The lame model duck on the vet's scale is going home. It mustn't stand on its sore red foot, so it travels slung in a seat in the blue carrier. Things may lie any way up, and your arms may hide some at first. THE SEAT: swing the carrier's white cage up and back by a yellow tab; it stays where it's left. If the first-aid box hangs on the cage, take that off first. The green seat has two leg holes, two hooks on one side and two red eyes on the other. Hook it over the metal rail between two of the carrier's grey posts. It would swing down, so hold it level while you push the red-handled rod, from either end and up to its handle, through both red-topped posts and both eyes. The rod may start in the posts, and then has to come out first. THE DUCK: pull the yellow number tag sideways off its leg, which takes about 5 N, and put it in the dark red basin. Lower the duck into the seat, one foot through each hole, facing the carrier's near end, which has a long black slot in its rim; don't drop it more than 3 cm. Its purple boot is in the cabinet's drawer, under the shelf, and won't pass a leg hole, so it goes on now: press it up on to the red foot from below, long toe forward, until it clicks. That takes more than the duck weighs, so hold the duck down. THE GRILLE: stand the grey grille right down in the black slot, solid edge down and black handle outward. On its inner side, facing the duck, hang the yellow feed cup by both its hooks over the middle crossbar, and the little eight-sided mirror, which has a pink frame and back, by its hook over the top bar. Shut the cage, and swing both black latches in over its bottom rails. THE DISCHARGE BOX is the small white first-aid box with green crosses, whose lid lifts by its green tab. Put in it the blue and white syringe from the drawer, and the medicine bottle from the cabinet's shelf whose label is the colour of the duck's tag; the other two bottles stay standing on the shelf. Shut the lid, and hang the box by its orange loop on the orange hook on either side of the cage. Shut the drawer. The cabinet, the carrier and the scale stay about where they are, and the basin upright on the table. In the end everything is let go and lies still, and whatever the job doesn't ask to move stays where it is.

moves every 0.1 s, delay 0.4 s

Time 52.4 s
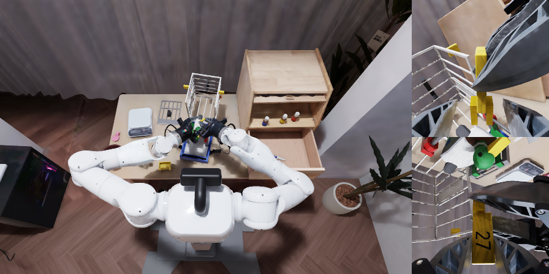C561 R495744409442542570423500436022e597744323 L495756412569524568559536428047e385713331

L501500500500500500460
L500500500500500500468
L500500500500500500479
L500500500500500500479
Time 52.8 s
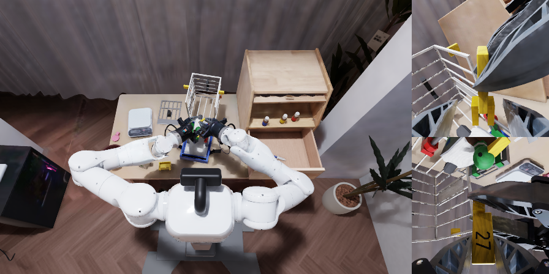C561 R495744409442542570423500436022e597744323 L495756413569524568559536428047e385713332

L500500500500500500479
hold
hold
hold
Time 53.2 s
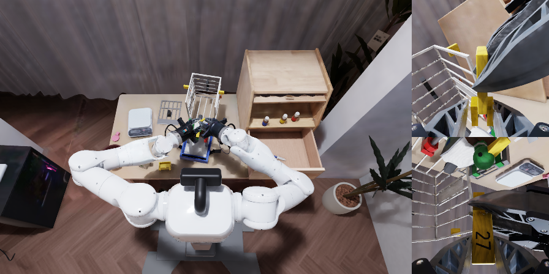C561 R495744409442542570423500436022e597744323 L495756413569524568559536428022e385713332

hold
R500500500500500500529
R500500500500500500529
R500500500500500500522
R500500500500500500505
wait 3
R514497489497503499500
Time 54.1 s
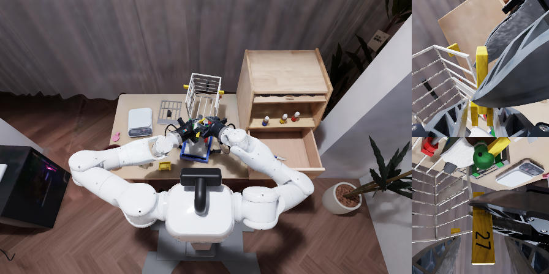C561 R495744409442542570423500436049e597744323 L495756413569524568559536428022e385713332

R529495477493505499500
R535514485485510498500e518484485 L485491497508505510490
R536535498477515497500e509489497 L470482493515510520490
R537537502475517498500 L463477494518511523490
R538533502475518498500 L466477493518511523490
R540526500475518499500 L465482493518511522490
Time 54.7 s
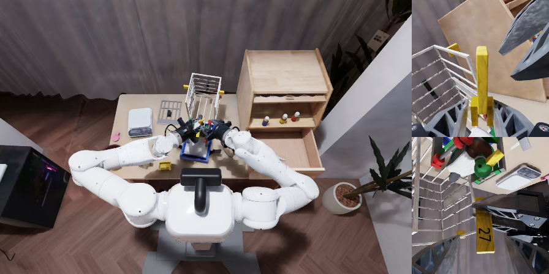C561 R502744403446549569420494441049e601742319 L494755412570525568556540428022e384712330

R540520499476519499500e509478508 L465486493518512522490
R545515499477520499500e512472507 L465492494517512523490
R547512497477520499500 L465495496517513523490
R550509495478522499500 L465499496517513522490
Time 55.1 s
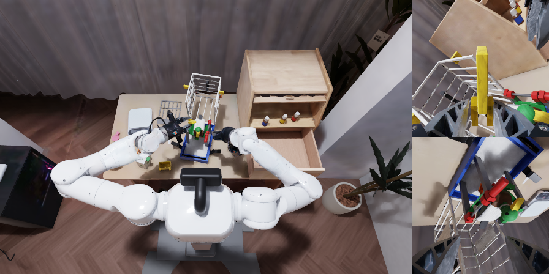C561 R517759401462574556408478467049e603738320 L480747409571531563525573436022e378705317

R550506493479523499500 L464502497516513522490
R552506492481524498500e512473495 L464507496515514522490
R554507491482525498500e514467492 L464509497516515522490
R559511489483527496500 L464513496516515521490
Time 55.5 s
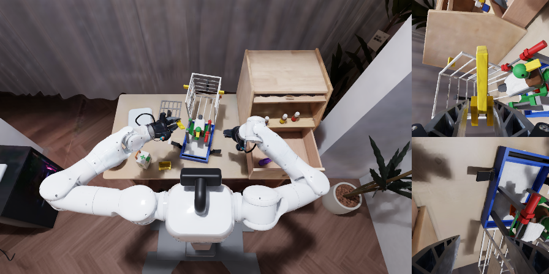C561 R532765399474589537404472499049e606730322 L468745406572539558490588454022e375703306

R560515488485528496500 L465515496515516521490
R558524487488527496500 L464520496513517521490
R557531487490527495500 L464522496513517521490
R550541487493525495500 L463526495512518520490
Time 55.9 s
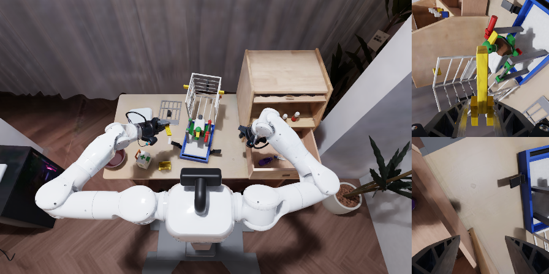C561 R555769393485598514413480545049e611720319 L452749404570550552449585487022e374703299

R546546489495522496500 L464529494511519520490
R541551489496519496500 L464531494510519520490
R539553490498519496500 L464532493510520519490
R522533492498511498500e501499498 L462534493508522519490
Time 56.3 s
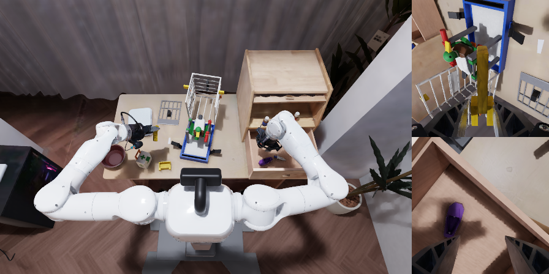C561 R578779389494600503437494577049e614715313 L437757402565561545426563522022e374703297

R508511494498503499500 L462534492507522519490
R501498502 L461533491506523518490
L459534489505524518490
L457533489504524517490
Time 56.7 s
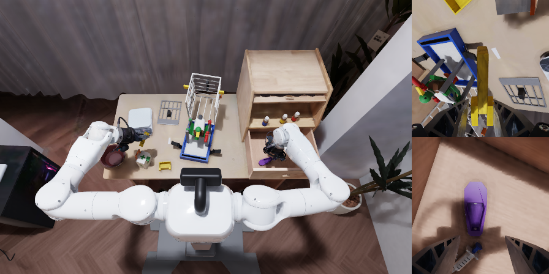C561 R593799385499600501459499591049e615715309 L422770399558573537424533555022e374704299

L457532488502525516490
L454529486500526516490
L452526485499526515490e503512516
L450522484497526514490e504513516
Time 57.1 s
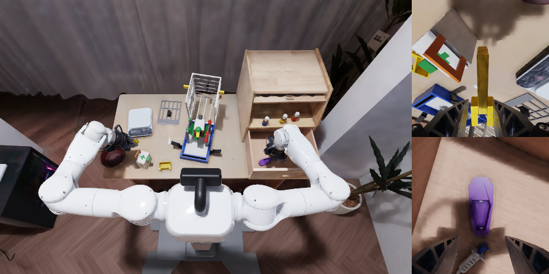C561 R594800385500600500461500592049e615714310 L405784395548584525444507583022e375704304

L450519483496527513490
L470509491497515507490
L491502498
hold
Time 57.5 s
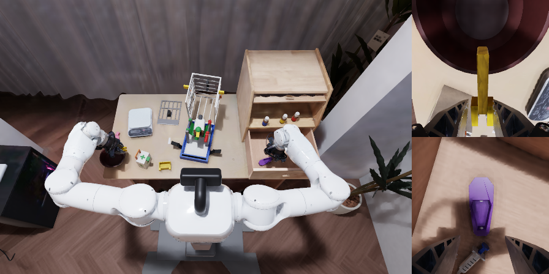C561 R594800385500600500461500592049e615714310 L389795390536593511477498597022e376706310

hold
hold
R501511500 L499512499
R502521501500499501500 L498523500
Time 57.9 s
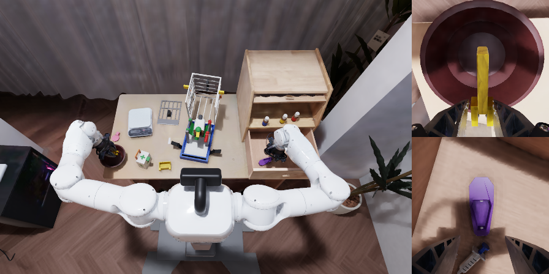C561 R594800385500600500461500592049e615714310 L376799386526596499501500600022e377709316

R500526499 L497527499
R499525499 L497525499
R498519499 L497521498500499500490
R498514499 L498517499
R499507500 L499509499
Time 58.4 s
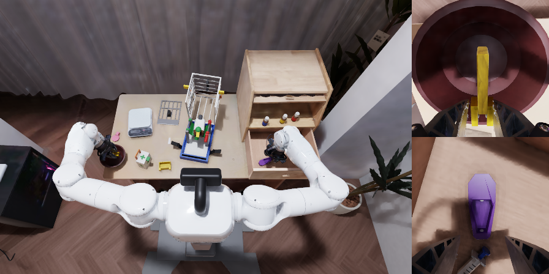C561 R595805385499600500460499592049e615716310 L376805387527596499501500600022e378710318

R499503500 L500502500
hold
hold
hold
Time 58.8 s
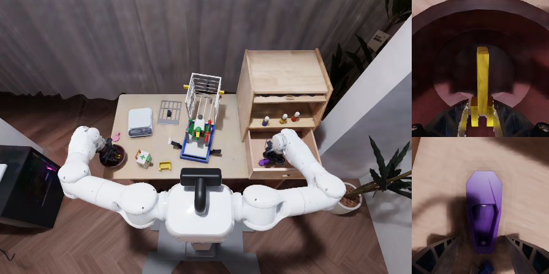C561 R595811385499600500460500592049e614718312 L375813386527596500500500600022e379713320

hold
R499501501500500500460
R499501500500500500460
R500500500500500500465
R500500500500500500478
R500500500500500500478
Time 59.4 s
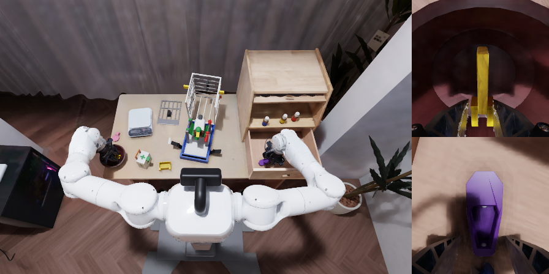C561 R594812385499600500460500592042e614718312 L375813386527596499500500600022e379713321

R500500500500500500478
hold
hold
hold
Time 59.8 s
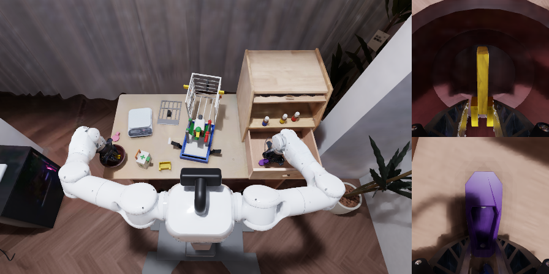C561 R594812385499600500460500592024e614718312 L375813386527596500500500600022e379713320

hold
L500500500501500500537
L500500500501500500537
L500501499500500501529
L501501499500500501509
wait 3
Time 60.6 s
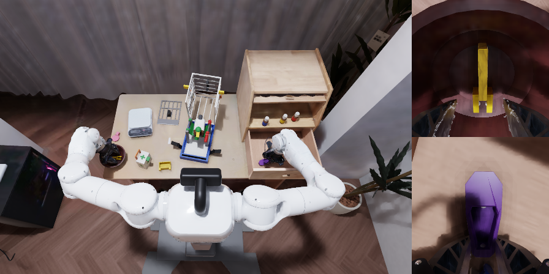C561 R594812385499600500460500592024e614718312 L375813386526596500500500600053e379713320

R500485500 L499481501500499497500
R500470500 L499461501500497495500
R493453505506497505490 L515456506501490485500
R486445506510494510490 L536461508502485476500
R481442506513492512490 L540466506500484475500
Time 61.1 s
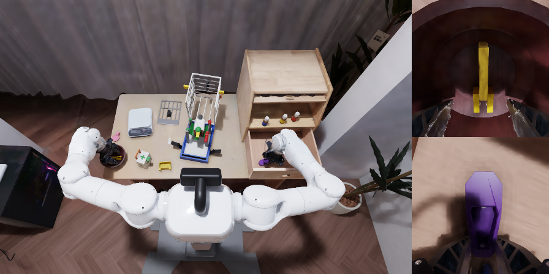C561 R594811384499600499460500592023e614718311 L375812386527596500500500600057e379712319

R477442506514491514490 L541468503498485475500
R466449505516491514490 L546469503496486474500
R459456506519491514490 L547470501494486474500
R449468503520489514490 L550472500492487474500
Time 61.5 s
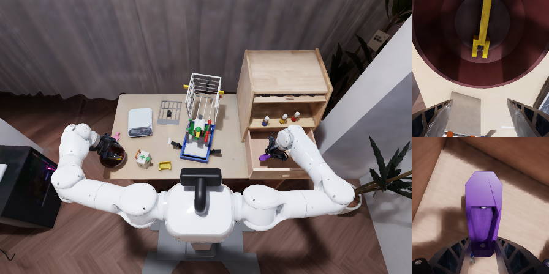C561 R589793386488599508455488588023e616710305 L385795388551586507483501599057e377709315

R447476503520490512490 L551474499491488474500
R441485501520491511490 L554475498489489474500
R439490502520492510490 L555477496487490474500
R439495501519492509490 L558479495487491474500
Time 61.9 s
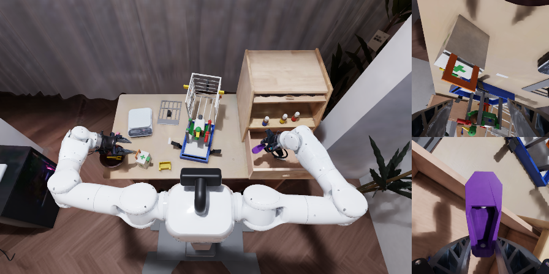C561 R576774389468591527450459576023e617701295 L402782390575565516467516593057e376709311

R437496503520493509490 L558480495486491474500
R436496504521494508490 L558482494485492474500
R435494505522494507490 L558483494485492474500
R436490507522495507490 L558486493485493474500
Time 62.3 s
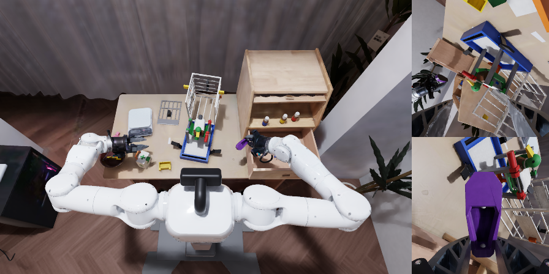C561 R553766393450572549450430552023e617698290 L424770390591534524462544581057e375709307

R438486509523496506490 L556487494485492474500
R441478512524497505490 L552490495485491474500
R446473515524499505490e477555529 L549491495485491474500e507527508
R453464519523500504490e474551526 L542494497487490474500e510534509
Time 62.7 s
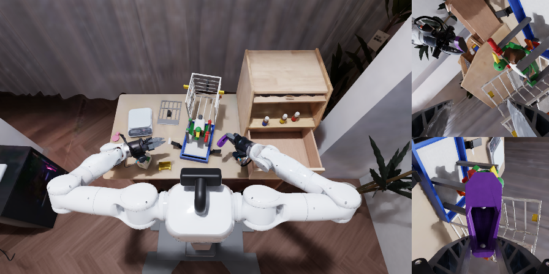C561 R525762398439543566455412516024e616709301 L450760390593500536476575562057e376711307

R460459521522502504490 L536494499488488474500
R478473513513501503490 L528497501489486474500
R493493503 L521498503491485474500
L513502505493484475500
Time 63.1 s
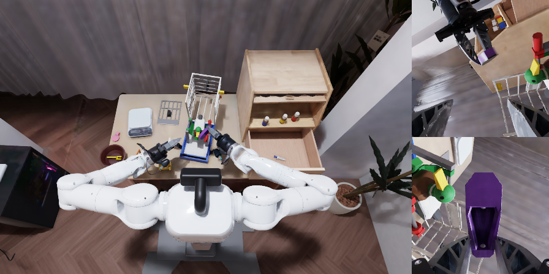C561 R502751404435513575460411481024e610727314 L470756390581475553500591542057e378720311

L507502507494482475500
L503503505497490486500
L502502500499498497500
L498500501
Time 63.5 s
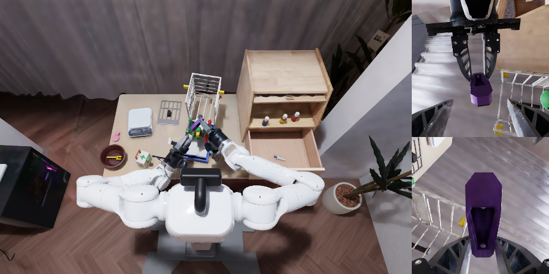C561 R495743408436500577462413468024e605735320 L480754391554458573527591532057e386736316

hold
hold
hold
L504495507500500501500
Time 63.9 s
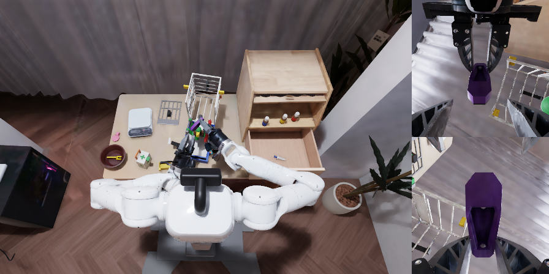C561 R495743408436500577462413468024e605735320 L481755393537454581538587532057e393747317

L507489514
L508485517
L508488516
L506491512
L504494509
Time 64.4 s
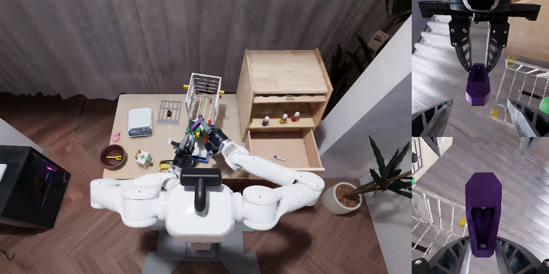C561 R495743408436500577462413468024e605735320 L482755394537455581537587531057e393746317

L502497505
L501499502
hold
hold
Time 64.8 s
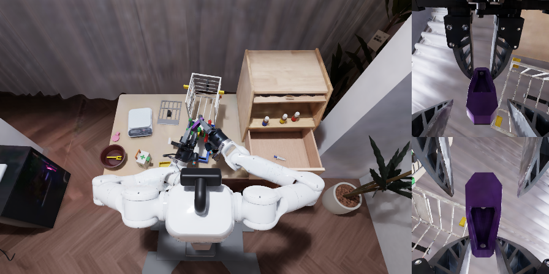C561 R495743408436500577462413468024e605735320 L485750400537454581537587532057e395746321

L500500501501500501460
L500500501501500501460
L500500500500500500460
L501500500500500500468
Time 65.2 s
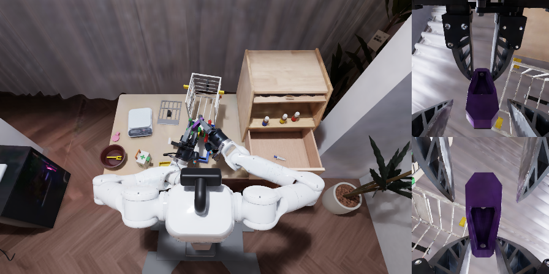C561 R495743408436500577462413468024e605735320 L486749401537454581538587532057e395746321

L501500500500500500468
L500500500500500500468
hold
hold
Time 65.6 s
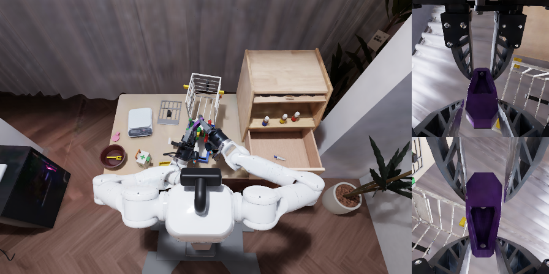C561 R495743408436500577462413468024e605735320 L485749401538454580537587533033e395746322

hold
hold
R499500500500500500514
R499500500500500500509
R499500500500500500505
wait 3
R514496489497499497500
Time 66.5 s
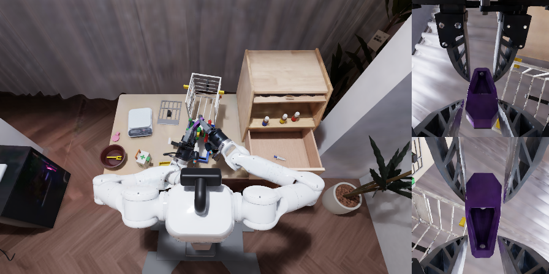C561 R495743408436500577462413468032e605734319 L486749401537454580537587533033e395746322

R528493478495498495500
R531479490489496487500 L499501490491508493490
R526470506481493481500 L498501480482516486490
R521446521484492481500 L497500475480518484490
R516441527484491481500 L498499474481519484490
R507436533486492483500 L497500475480518484490
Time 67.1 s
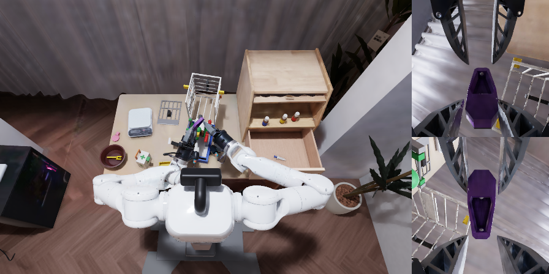C561 R501742404434511574457413475032e610727316 L485750401538455581540587529033e394745321

R499433536488493485500 L496501476479517485490
R489438537488492486500e447470575 L495501475479517485490
R484442539488492487500e438452566 L493502476478516485490
R473457540487492486500 L492502477477515485490
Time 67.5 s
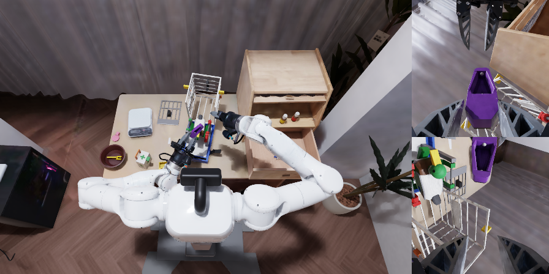C561 R509728410435552555434425494032e609715324 L484751391552469580562578490033e385735314

R468469543488492485500 L491502478477514486490
R467508527491494489500 L489504479477513487490
R476539516496497490500e468488510 L487506479476512487490
R483559502497497494500e496509503 L485509481474510487490
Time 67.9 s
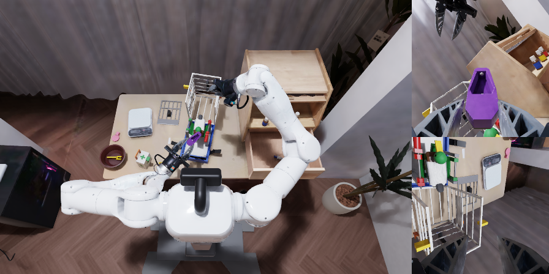C561 R507706425444576534419441500032e589702351 L482752381566482573569552450033e378722306

R490562494499499496500 L484510482473509488490
R495564488 L482514484473507490490
R495564485500499499500 L480518487472505492490
R497563484501499499500e520527494 L479530495471498495490
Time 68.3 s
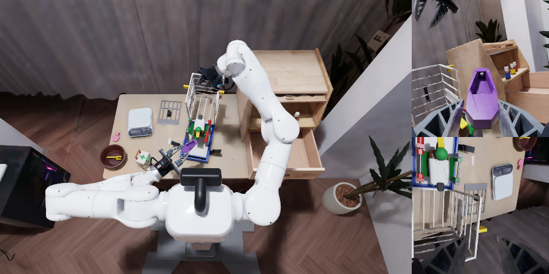C561 R495712435454586522412453498032e569689361 L477755372577494564564514424033e374709299

R498563482e518528492 L479538502472493498490
R501563481501499499500 L491547515479486504490
R500563480 L500553529487479511490
R500563479501499501500 L516548532495478513490
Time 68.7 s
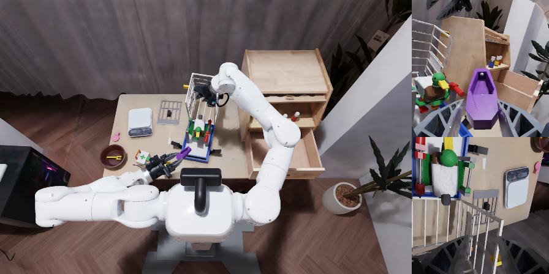C561 R492737431457587523410456497032e575700360 L469762366582509557557471423033e374701294

R500562480 L523544534500478516490
R501538486 L530541536504479517490e530588530
R500512493 L533540538506479518490e547595527
L532538539506479518490
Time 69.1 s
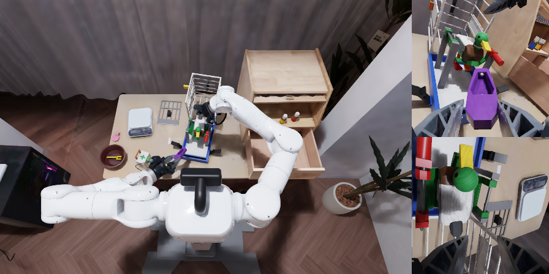C561 R491762425457587525410457495032e580711357 L466783375563532571577461450033e376710299

L533536539506481519490
L520521523504489511490
L505508506501497503490
L495502501
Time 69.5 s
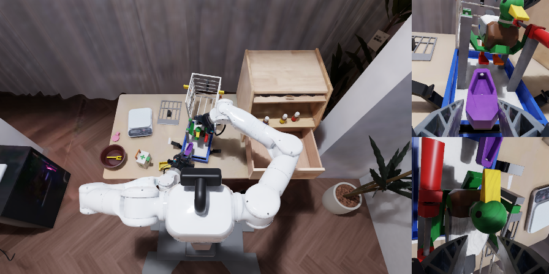C561 R492775421457587525410457495032e583717354 L476798389532539586595483473033e386740310

hold
hold
hold
R499501500501500500469 L500500508
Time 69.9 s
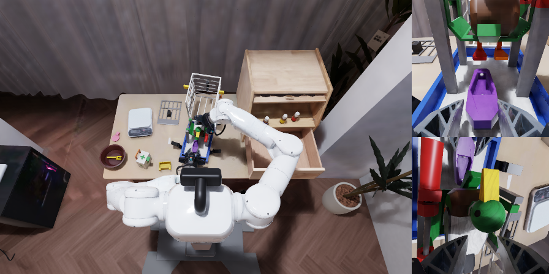C561 R492775421457587525410456495032e583717354 L485807398510537592599500489033e406758318

R499502500501500499469 L500500515
R499503500500500499484 L500498520
R499503500 L500498520
R497508502 L501498520501499501490
R495513504 L501499519
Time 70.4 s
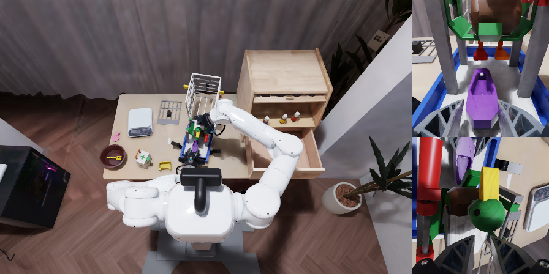C561 R491775421457586526410457494009e583717354 L484808400510538592599501489033e406758319

R494514503 L501499519
R496513503 L499499519
R498511502 L500498512
R499510501 L500499505e503503498
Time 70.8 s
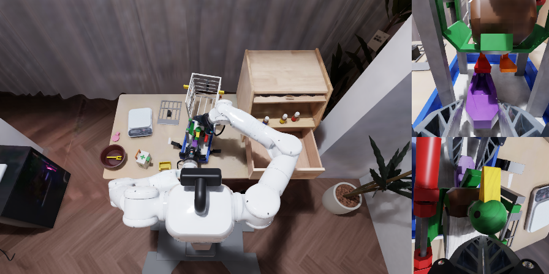C561 R491776422457587526410457494000e582718355 L485807407509537592599501489033e408758322

R499506500 Le502503496
R500505499
R501505499
R501505499
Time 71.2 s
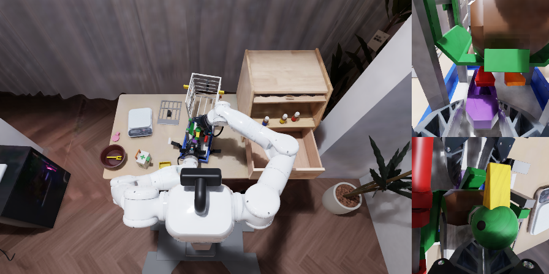C561 R489781423457586526410457494000e580720355 L485807413509537593599502489033e410758324

R501505499
R501505499
R501505499
R501505499
R501505499 L500495499495500508490
R501505499 L499490499490500515490
R501505499 L503486502495500509490
R501505499 L502491502499500503490
R501505499 L502499502
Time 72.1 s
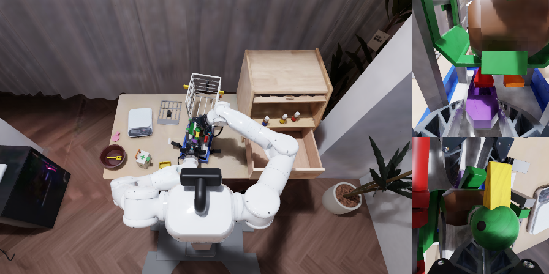C561 R489781423457586526410457494000e580720355 L484807413508539592599505490033e410758324

R501505499 L504498505
R501505499 L503499504
R501505499 L501499502
R501505499 L501498501504500494490
